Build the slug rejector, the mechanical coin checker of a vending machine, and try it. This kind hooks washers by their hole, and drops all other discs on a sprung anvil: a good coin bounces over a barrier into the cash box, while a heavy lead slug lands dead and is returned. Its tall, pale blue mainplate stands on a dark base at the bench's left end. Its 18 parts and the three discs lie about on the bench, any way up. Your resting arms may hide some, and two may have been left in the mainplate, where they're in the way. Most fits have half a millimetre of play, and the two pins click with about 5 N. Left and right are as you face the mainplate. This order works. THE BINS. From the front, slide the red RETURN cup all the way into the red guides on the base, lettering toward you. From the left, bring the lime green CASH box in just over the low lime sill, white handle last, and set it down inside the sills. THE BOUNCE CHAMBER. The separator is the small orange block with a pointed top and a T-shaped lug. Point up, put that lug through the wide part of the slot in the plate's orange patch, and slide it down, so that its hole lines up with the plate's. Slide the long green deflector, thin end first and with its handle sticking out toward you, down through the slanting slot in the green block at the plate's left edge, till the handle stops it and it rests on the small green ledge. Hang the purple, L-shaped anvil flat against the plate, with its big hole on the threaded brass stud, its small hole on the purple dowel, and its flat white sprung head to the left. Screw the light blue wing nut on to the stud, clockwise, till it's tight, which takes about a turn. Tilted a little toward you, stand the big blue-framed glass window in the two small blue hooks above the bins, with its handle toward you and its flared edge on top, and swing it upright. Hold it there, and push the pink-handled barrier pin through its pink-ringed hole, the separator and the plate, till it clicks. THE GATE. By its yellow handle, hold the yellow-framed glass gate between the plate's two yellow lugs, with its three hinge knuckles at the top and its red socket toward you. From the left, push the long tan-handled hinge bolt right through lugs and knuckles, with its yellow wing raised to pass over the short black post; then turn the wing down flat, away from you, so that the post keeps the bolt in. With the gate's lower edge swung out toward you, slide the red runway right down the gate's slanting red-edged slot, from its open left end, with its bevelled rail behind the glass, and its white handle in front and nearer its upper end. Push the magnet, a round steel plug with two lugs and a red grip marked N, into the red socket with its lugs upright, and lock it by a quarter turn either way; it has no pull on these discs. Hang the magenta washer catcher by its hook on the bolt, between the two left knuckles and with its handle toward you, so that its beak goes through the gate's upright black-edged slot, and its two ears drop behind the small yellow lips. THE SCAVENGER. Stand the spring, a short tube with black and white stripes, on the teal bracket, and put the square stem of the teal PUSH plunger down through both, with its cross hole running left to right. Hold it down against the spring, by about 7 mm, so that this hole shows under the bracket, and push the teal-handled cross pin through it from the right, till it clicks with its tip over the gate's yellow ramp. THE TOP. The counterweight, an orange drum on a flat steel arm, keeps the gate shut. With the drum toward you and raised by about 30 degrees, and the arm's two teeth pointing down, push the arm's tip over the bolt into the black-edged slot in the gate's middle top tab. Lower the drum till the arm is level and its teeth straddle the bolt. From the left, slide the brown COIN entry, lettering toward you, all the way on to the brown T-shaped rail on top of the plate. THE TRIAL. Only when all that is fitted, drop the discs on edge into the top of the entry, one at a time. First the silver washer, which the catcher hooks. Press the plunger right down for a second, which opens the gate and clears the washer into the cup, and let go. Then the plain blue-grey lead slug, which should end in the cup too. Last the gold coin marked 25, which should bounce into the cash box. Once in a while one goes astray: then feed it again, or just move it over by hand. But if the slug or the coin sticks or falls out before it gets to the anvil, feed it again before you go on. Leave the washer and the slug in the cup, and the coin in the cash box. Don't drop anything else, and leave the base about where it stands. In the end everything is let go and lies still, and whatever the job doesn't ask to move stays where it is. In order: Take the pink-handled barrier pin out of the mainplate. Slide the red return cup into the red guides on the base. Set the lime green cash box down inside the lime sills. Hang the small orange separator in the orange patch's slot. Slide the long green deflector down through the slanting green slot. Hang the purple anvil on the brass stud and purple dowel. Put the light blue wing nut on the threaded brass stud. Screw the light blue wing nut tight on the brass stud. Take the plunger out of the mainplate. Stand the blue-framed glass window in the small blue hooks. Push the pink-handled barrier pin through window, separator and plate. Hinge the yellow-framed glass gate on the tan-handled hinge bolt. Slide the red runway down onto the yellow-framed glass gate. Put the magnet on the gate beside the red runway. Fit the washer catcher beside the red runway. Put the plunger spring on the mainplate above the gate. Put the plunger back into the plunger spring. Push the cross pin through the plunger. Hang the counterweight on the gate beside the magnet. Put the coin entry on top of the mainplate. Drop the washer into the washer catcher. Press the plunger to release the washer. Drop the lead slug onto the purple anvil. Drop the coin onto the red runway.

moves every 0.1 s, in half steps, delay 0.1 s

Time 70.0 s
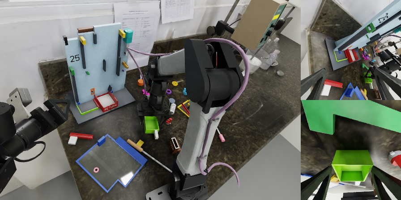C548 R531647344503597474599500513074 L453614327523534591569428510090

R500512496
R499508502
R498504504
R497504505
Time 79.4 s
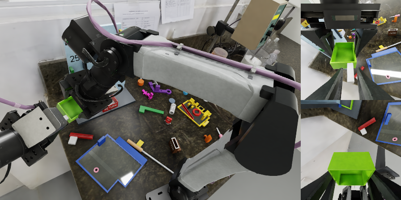C548 R469598317450586503571543444053 L466595307545538581569542442026

L497510505
L498510504
L500510500
L499508497
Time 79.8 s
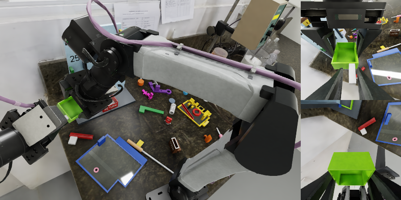C548 R469598317450586503571543444053 L465596307544538581570541442026

L499506497
L501504498
hold
hold
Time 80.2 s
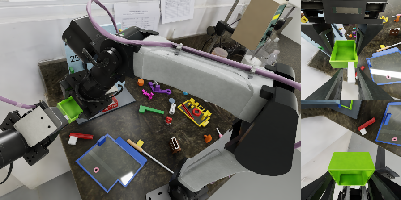C548 R469598317450587503571543444053 L465597307544539581571541442026

L500502500499500502475
L500502500499500502475
L500500500499500502490
L497500501500500500490
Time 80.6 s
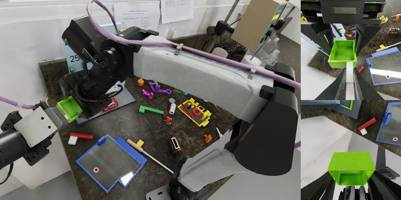C548 R469598318450586504570543443053 L466597307544539581570541442012

L498500499500500500490
L500498500
L500498500
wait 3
R500500500501498498514
R500500500501498498512
R500500500501498498511
hold
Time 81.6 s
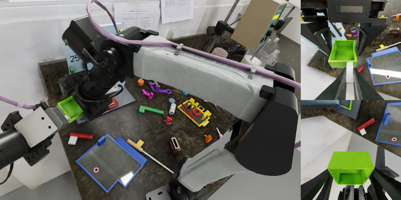C548 R469598317451587503571542444065 L466598307544540580570540442012

R496498503 L500496500
R495498502 L500496500
R513482495498500499500 L502496501
R531468490495498496500 L502496501
R536444495498500499500 L500496500
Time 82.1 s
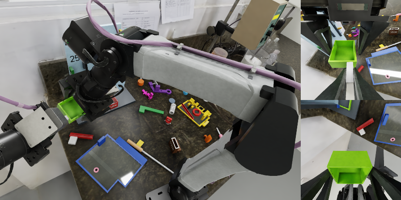C548 R470598317452588502572541444065 L466598307544540580570540441012

R532428502502502505500 L500496500
R523442502504502506500 L502496501
R516466499 L500496500
R511488496 L500496500
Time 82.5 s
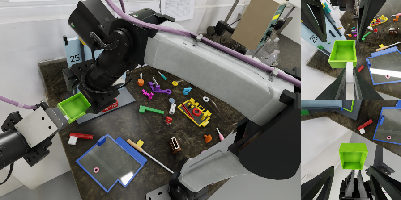C548 R473589317450587504571543445065 L466598307544540580570540441011

R508494497 L502496501
R504494500 L500496500
R504492502
R504492502
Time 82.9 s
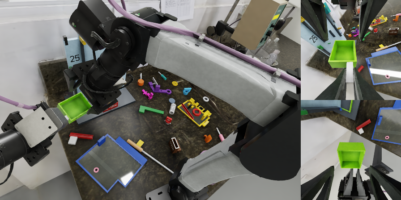C548 R474590317451587503572542445065 L466598307544540580570540441011

R502492501
R502492501
R500496500
hold
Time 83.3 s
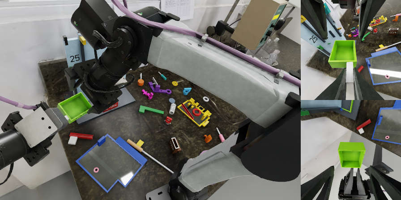C548 R474589317451587503571543444065 L466598307545539580570540441011

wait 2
L499504511503508495490
L497510521505516489490
L485532533502518486490
L479556536496518485490
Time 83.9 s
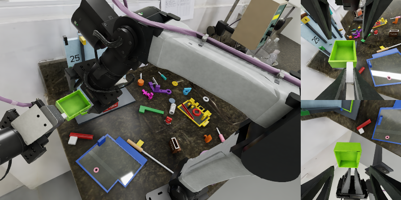C548 R474589317451587503571543444065 L463598310548537580571538440011

L487550523499516488490
L487554518496516489490
L485554517497516488490
L483552517494512489490
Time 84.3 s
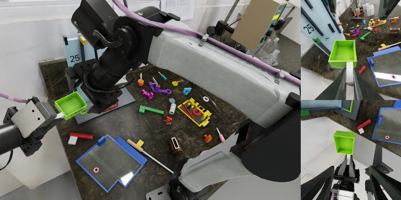C548 R474589317450587503571543444065 L458608315554538575571528435011

L483556518493512488490
L484552521495514487490
L486542520496512489490
L482546520494512489490
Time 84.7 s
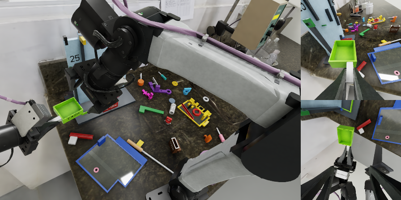C548 R474589317450587503571543444065 L453619319558540571571517432011

L481548522493514486490
L485544517493512488490
L484554515489510486490
L487558514488512483490
